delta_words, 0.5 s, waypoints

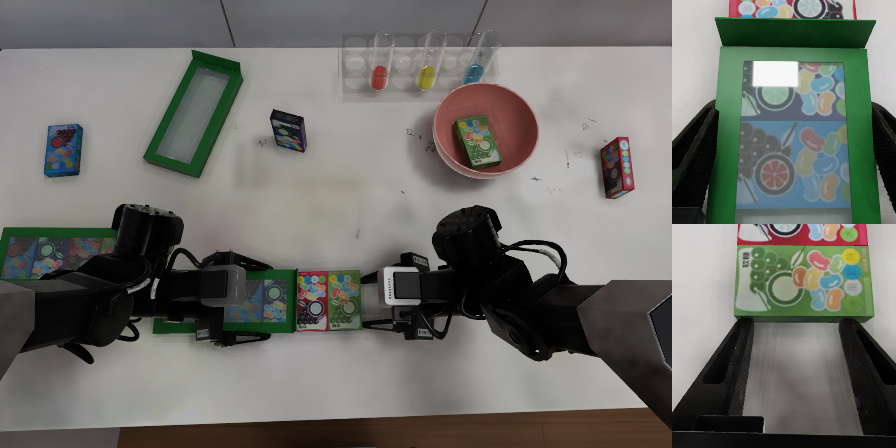R 47 607 82, -79 61 -1, -2 -1 100, 52. L -101 607 83, 80 60 1, 1 1 -100, 87. Camera 622, 0 95 31, 100 0 0

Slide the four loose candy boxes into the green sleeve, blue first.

R left 14 down 1 near 1 tipaway 0 close 1 L right 0 close 2
